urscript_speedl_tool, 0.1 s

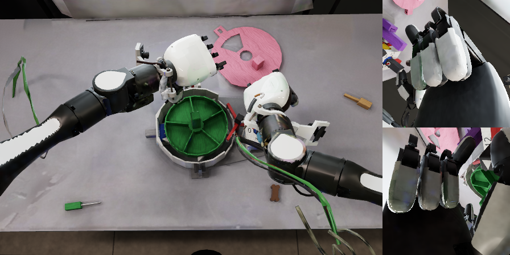R 158 732 274, 0 100 1, 5 1 -100, 19, tips 32 92 72, 37 50 76, 25 72 2, 41 69 -11, 56 66 -23. L -17 713 361, 33 93 -16, 82 -20 54, 69, tips 25 -121 76, 30 -29 85, 11 -76 7, 25 -76 -5, 41 -76 -18. Camera 856, -3 94 33, 100 3 0

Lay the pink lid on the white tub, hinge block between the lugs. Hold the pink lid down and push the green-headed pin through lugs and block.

speedl(in_tool([-0.004, -0.033, -0.079, -0.04, -0.09, 0.28]), a=5) # right
rq_move(152) # right
set_thumb([0.000, 0.018, 0.004]) # right
set_index([0.000, -0.019, 0.008]) # right
set_middle([0.000, 0.000, 0.000]) # right
set_ring([0.000, 0.000, 0.000]) # right
set_little([0.000, 0.000, 0.000]) # right
speedl(in_tool([0.000, -0.117, 0.002, 0.06, 0.01, -0.39]), a=5) # left
rq_move(111) # left
set_thumb([0.004, 0.020, -0.001]) # left
set_index([0.003, -0.018, -0.003]) # left
set_middle([0.000, 0.000, 0.000]) # left
set_ring([0.000, 0.000, 0.000]) # left
set_little([0.000, 0.000, 0.000]) # left
